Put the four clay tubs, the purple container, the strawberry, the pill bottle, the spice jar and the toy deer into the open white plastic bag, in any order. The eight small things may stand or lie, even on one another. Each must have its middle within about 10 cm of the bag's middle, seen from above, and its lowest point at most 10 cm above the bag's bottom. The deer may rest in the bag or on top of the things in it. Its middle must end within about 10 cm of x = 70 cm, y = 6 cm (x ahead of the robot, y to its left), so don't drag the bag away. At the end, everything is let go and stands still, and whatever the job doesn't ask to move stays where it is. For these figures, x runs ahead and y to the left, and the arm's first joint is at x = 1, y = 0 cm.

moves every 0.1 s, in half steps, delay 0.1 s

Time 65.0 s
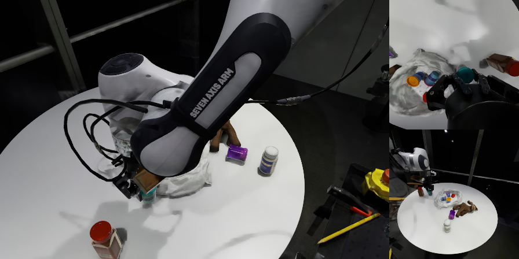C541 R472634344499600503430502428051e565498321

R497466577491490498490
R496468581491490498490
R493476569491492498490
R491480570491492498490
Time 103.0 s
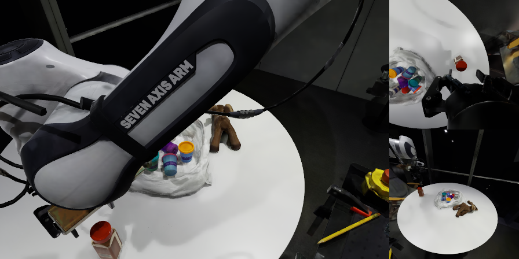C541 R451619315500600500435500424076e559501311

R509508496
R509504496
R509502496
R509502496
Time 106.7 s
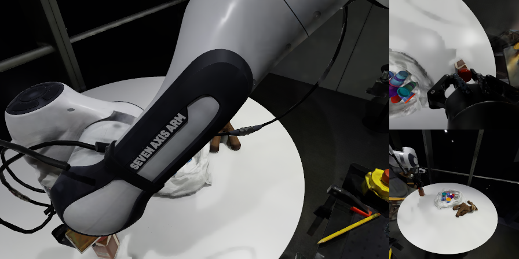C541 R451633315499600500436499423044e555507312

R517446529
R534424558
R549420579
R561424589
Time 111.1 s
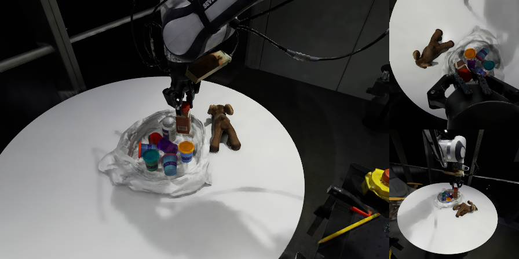C541 R494618405502600500434501424044e577498338

R498496498
R496492499499496504490
R496490499499496504490
R496490499499496504490
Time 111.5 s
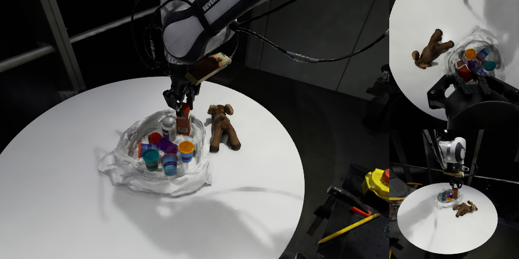C541 R494618405502600500434501424044e577499338

R498490498
R498490498
R498490498
R498490498
R498490498
R499492496
R501492496
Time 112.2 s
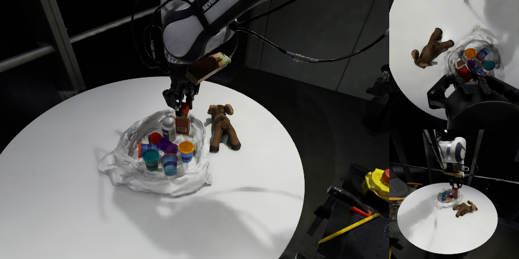C541 R494618405501600500435501424044e577499338

R501492496
R503494495
R503494495
R505510495
R507528494
R507552494
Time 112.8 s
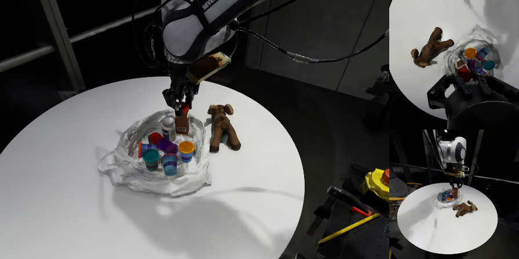C541 R493618405500600500436500423044e577499339

R507572494
R507574494
R505568495
R505550495
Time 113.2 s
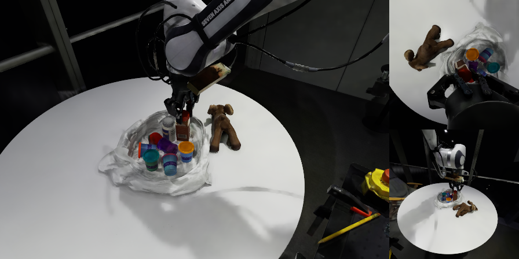C541 R494627405500600499435499424044e575502341

R503534495
R502518498502498498514
R502508498502498498513
R502500498502498500513
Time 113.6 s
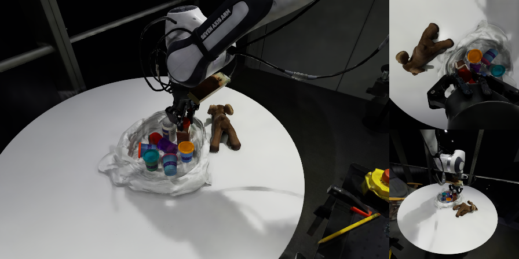C541 R494633405500600499435499424050e574505342

R502498498502498500507
R503478497
R505456497
R524424505502510498505
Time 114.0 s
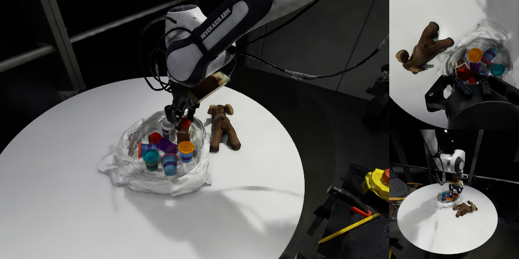C541 R493631406498600500436499424057e575503342

R544398513499522496505
R572406519497538495515
R589422521495548495511
R575456506495538495509
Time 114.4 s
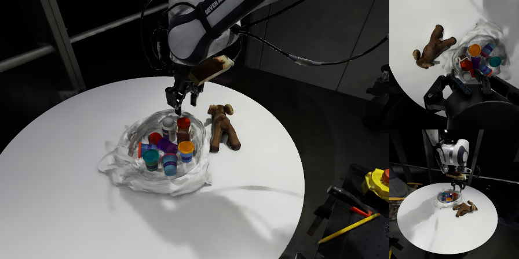C541 R498617412498600502427499432073e578499340

R579480503495540495511
R578492501495544495511
R581498506495548495514
R582496510495550495505
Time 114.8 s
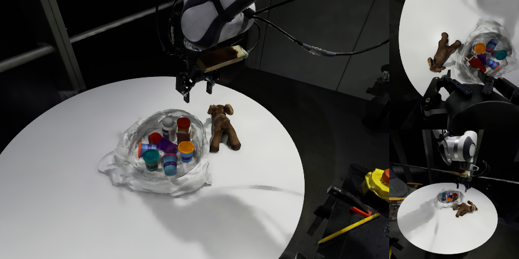C541 R506614417498600501417499445084e582495339

R580496511495548497500
R576498510495546497500
R569502505497544497500
R564504504497542497500
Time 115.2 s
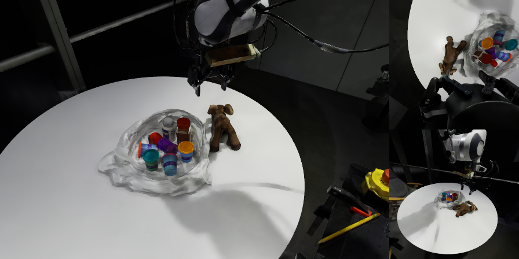C541 R517614423499600501406499466088e585494339

R558510501498538498500
R553514500498536498500
R547528498498532498500
R538536494498526498500
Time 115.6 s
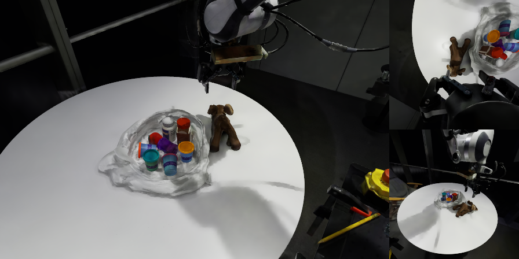C541 R525615426500600500402500481088e586494340

R524534488498520500500
R513538487498514500500
R507538486498510500500
R505536487500508498500
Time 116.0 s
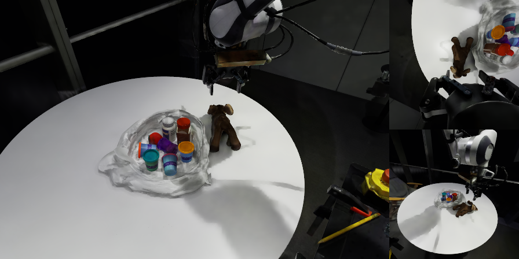C541 R527619427499600500401499486088e586494341

R505534487500508498500
R505532487500508498500
R505532487500506498500
R505532487498506498500
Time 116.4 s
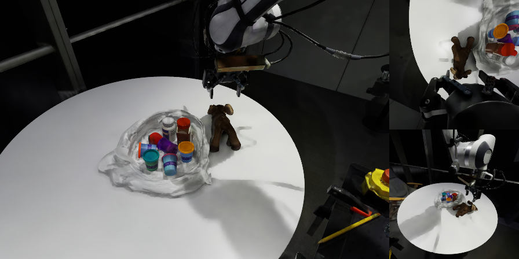C541 R527622427499600500401499487088e586495342

R503528487498506498500
R503522487498506498500
R502516489500506498500
R502512489500506500500
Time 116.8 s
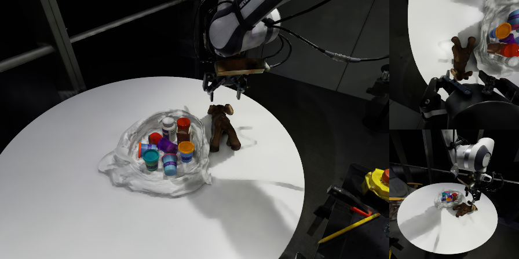C541 R527624426500600500401500487088e585496342

R502512489500506500500
R503512487500506498500
R503512487498506498500
R503512487498506498500
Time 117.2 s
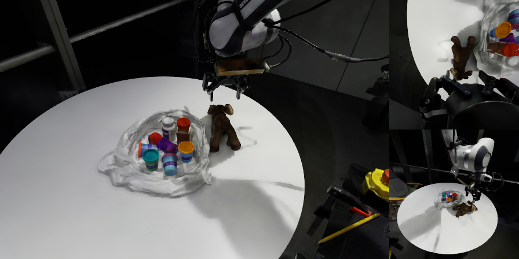C541 R527624427499600500401499487088e585496343

R503512487498506498500
R503512487498506498500
R503512487498506498500
R503512487
R502508489
R500504492
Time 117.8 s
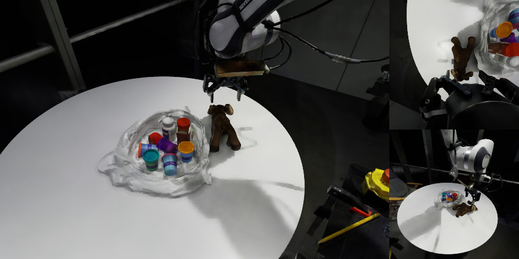C541 R528626426500600499401500489088e585497343

R499500494
R499500494
R499500494
R499500494
R499498494
R499498494
R497498495
R497498497
R499498496
R499498496
R497516497
R498536498
R496564501
R495586503
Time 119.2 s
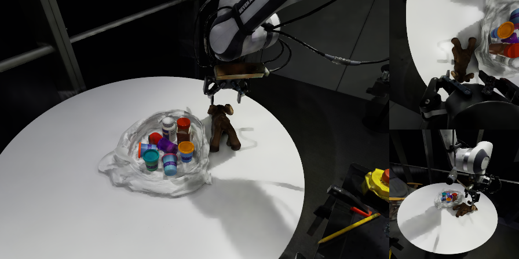C541 R528628425500600499401500489088e584498343

R493572504
R491570506
R490564508
R488558509
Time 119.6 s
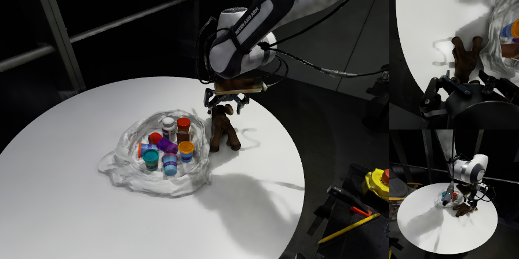C541 R529641425501600499401501489088e581503347

R488556511
R488544511
R488534511
R488518511500502502460
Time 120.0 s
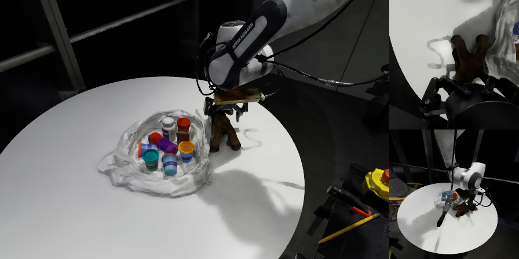C541 R529648424501600499401501489088e580507349

R488508511500502502460
R488502511500502502460
R488500509500502502460
R490500508500500502460
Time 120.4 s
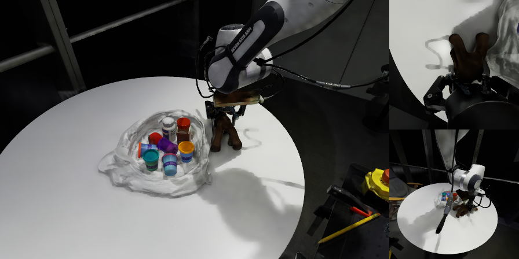C541 R528649425501600499401501490056e579509350

R491500506500500502460
R491500506500500502460
R491500506500500502460
R491500506500500502460
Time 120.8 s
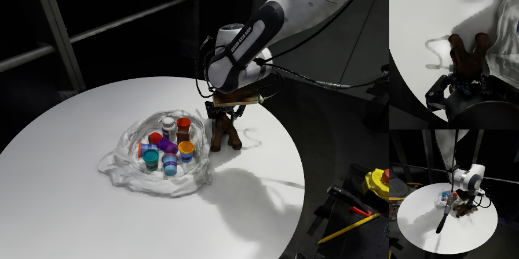C541 R528649425501600499400501490055e579509350

R491500506
R491502506
R493502506
R497502503
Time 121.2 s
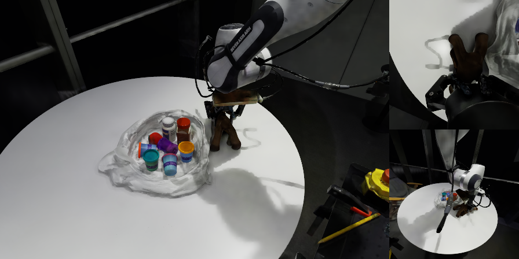C541 R527649425500600500401500490054e579509350

R498478502
R500456502
R500412502
R503372497
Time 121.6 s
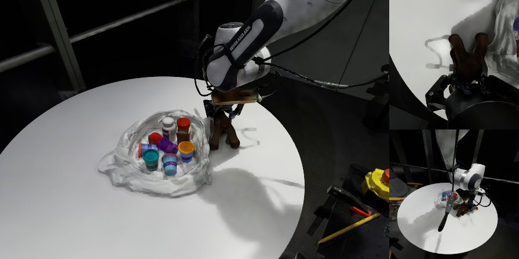C541 R526646427499600501401499490054e580507349

R500342484498496498490
R496326472495492497490
R471344445495476497490
R450368423497462495490
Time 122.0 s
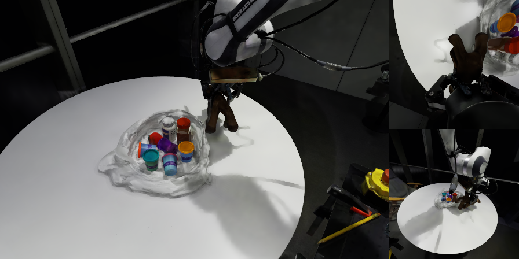C541 R522624428497600501401497488054e583499344

R440410415498454492490
R440444415498452492490
R451466427498456492490
R455480436498456492490
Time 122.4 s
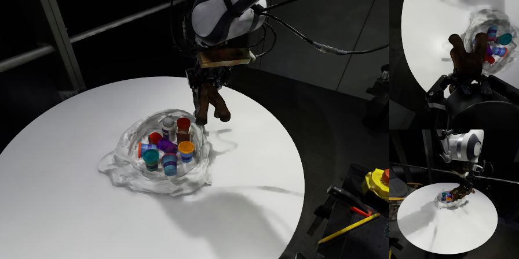C541 R509613416496600500405497469054e584494338

R454482443500454492490
R458482450500456492490
R452482449500456492490
R445486449500456492490
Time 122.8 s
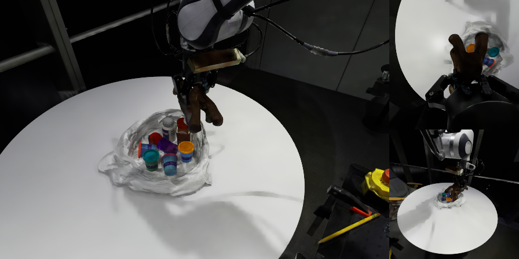C541 R500612408497600499412497452054e581493336

R456490459501462494490
R450496460501460494490
R448498458502458491490
R463500471502466491490
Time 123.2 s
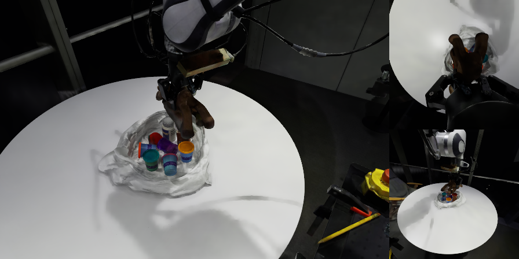C541 R490611400497600499422497438054e579494334

R458500468502466491490
R454502467501464494490
R451504466501460494490
R449508464503460493490
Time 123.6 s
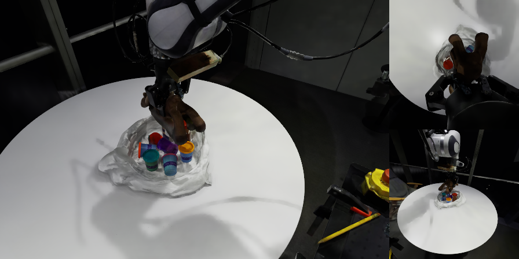C541 R482611394497600499432497427054e576497334

R457518471502464491490
R466526477502470491490
R479524488502478491490
R491526498503484493490
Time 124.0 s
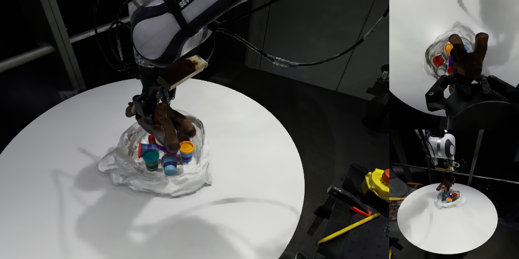C541 R475614388497600499441497419054e572500334

R501524506503488493490
R506522507503490493490
R506520509503490495490
R504518509503490495490
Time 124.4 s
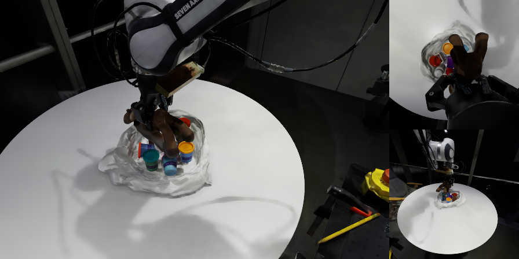C541 R475618388498600498443497418054e570502335

R502516510503490497490
R502518510505492497490
R503516512505492497490
R503510512505492497490
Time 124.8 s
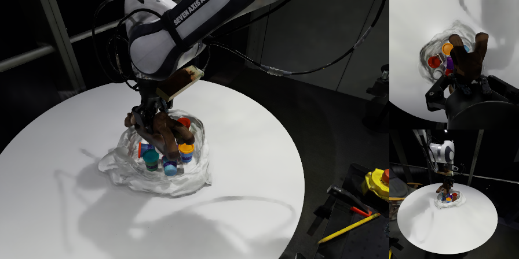C541 R475620388499600497443497418054e570503336

R503504512505492497490
R503500512505492497490
R502498510505492497490
R502498510505492497490
R502500510505492497490
R502500510505492497490
R504500509505492497490
R504500509505492497490
R504500509505492497490
R504500509505492497490
R504500509505492497490
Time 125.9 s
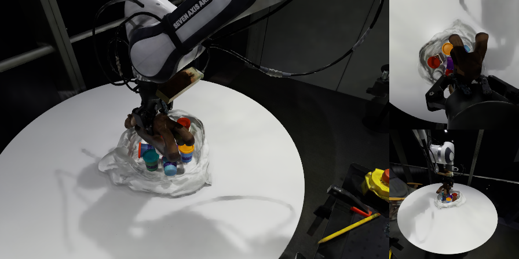C541 R475621388499600498444498417054e569504336

R502500508503494497490
R501500506
hold
hold
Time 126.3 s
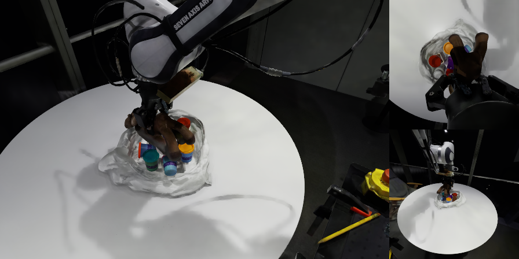C541 R475621389500600499445499416054e569504336

hold
hold
hold
hold
hold
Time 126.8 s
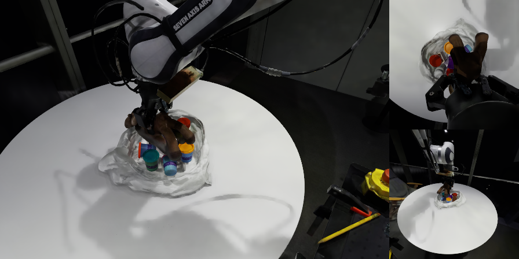C541 R475621389500600500446500416053e569504336

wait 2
R500512500
R498528500
R496544501
R497558503
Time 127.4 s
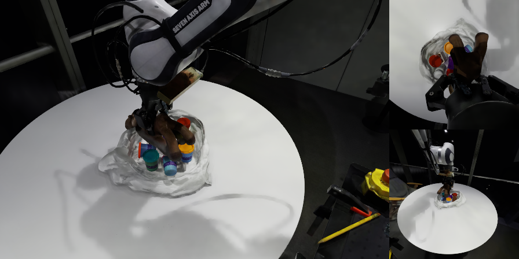C541 R475623389501600499446500416053e568505336

R495556503
R491552504
R491538504
R489526505
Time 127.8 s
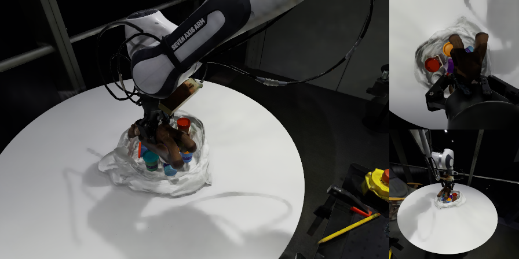C541 R476632389502600498446500416053e566509337

R491514504503502505524
R491508504503502505524
R493502504503502503524
R493500504503502503517
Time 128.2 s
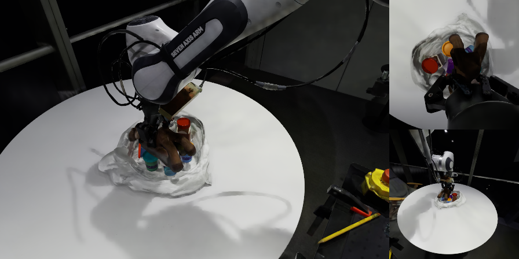C541 R475634389502600499446500416070e565511338

R494498501503502503507
R494496501
R496482501
R496466501
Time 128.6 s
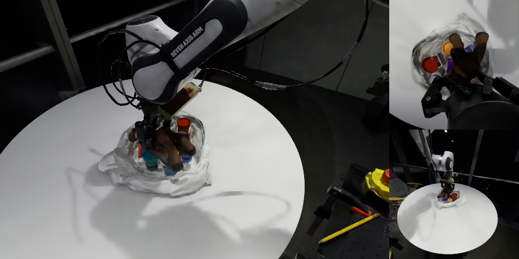C541 R475633389502600499446500416077e565510338

R498432500
R502402498
R507372494500502500512
R510352490498502500512
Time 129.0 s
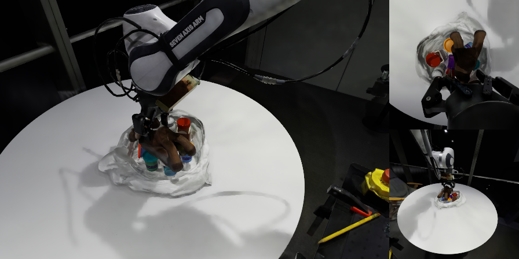C541 R473624391500600501446501416079e567507336

R511364485496502501510
R512384481
R511428477494502501500
R510466479494500501500
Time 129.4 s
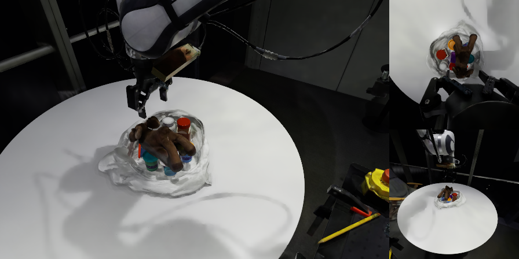C541 R473605392501600503446503416088e571500333

R508492480492500502500
R508502480492500500500
R508502480492502502500
R506502482492502502500
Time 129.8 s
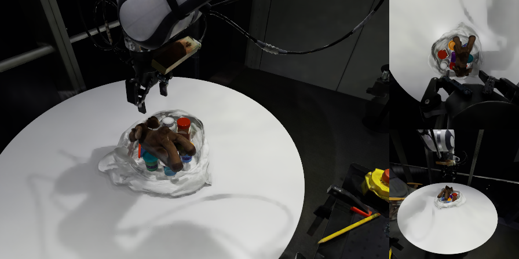C541 R474604392501600503446503416088e572499332

R504502483494502501500
R504502483494502501500
R504502483494502501500
R504502483494502501500
R504502483494502501500
R505502485494502501500
R506500488
R507498494
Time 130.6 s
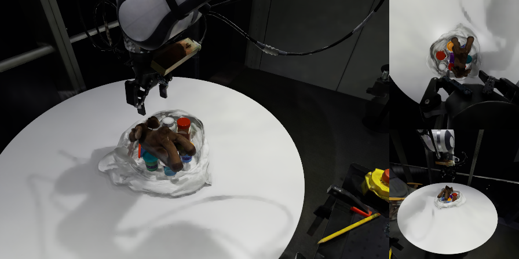C541 R474604390501600501446501416088e572499332

R505496497
R506496499
R506496499
R506496499
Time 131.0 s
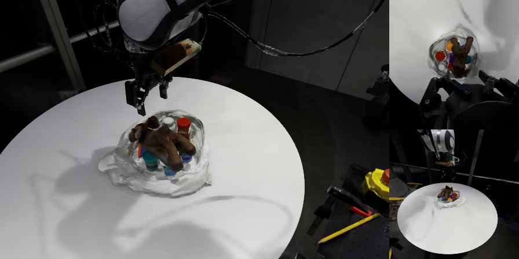C541 R474604390501600500446501416088e572499332

R505496497
R505496497
R503496497
R503496497
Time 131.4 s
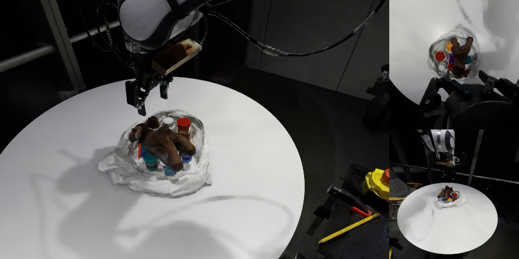C541 R474604390501600500446500416088e572499333

R504496499
R504496499
R504494499
R504494499
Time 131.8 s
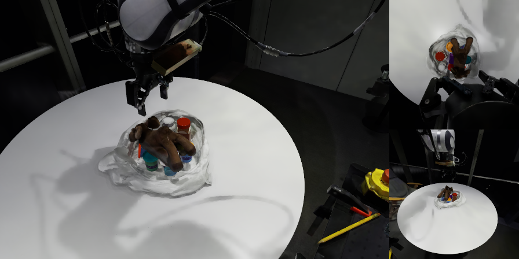C541 R474604390501600500446500416088e572499333

R504494499
R504496499
R504496499
R504496499
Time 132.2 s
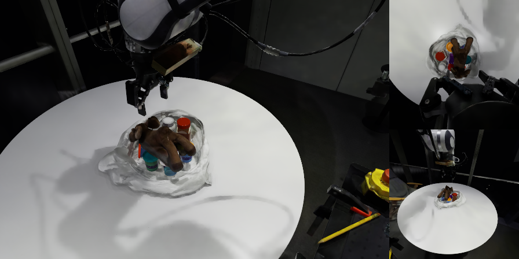C541 R474604390501600500445500416088e572498333

R502496498
hold
hold
hold
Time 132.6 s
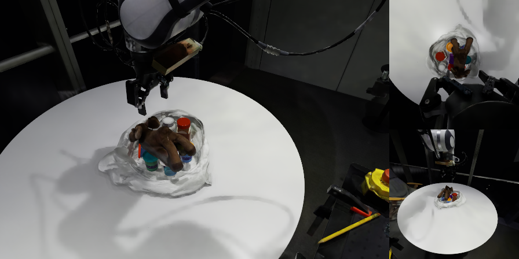C541 R474604390501600500445500416088e572498333

done
